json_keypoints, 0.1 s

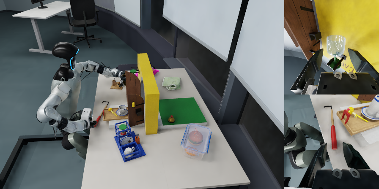R 136 -138 49, 28 78 -56, 95 -32 2, 37. L 396 189 161, 78 -63 6, 63 78 2, 63. Camera 367 -1108 909, 6 82 -57, 100 -8 0
{"right": {"points": [102.2, -231.5, 116.0, 108.5, -128.6, 48.3, 162.5, -147.1, 49.3]}, "left": {"points": [302.5, 263.9, 154.6, 421.7, 220.8, 162.4, 369.5, 156.2, 160.3]}}

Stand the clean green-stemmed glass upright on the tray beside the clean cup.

{"right": {"points": [102.3, -231.4, 116.1, 108.2, -128.4, 48.4, 162.9, -147.1, 49.4]}, "left": {"points": [308.4, 257.4, 153.6, 427.0, 213.7, 160.2, 376.7, 151.0, 159.0]}}
